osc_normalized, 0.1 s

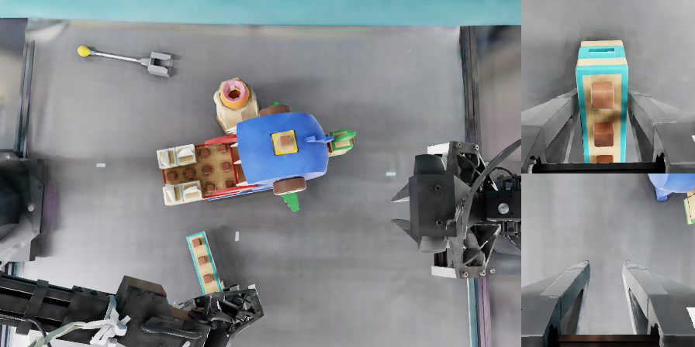R 3 -216 210, 0 42 -91, 100 0 0, 22. L -160 49 43, -2 2 -100, -33 94 2, 31. Camera -13 -23 721, 12 0 -99, 2 -100 0

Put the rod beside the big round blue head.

[0.000, 0.000, 0.000, 0.000, 0.000, 0.000, 0.32, 0.006, -0.015, 0.000, 0.000, 0.001, 0.016, 1.00]
